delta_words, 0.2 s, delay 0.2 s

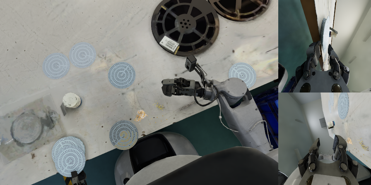R 97 724 149, -98 15 15, 11 97 -23, 45. L -265 837 -206, -37 20 91, -8 -98 18, 22. Camera 859, 0 99 16, 100 0 0

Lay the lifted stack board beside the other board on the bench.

R left 50 down 3 away 6 ccw 4 tipleft 2 close 1 L left 1 up 13 tipaway 0 close 22
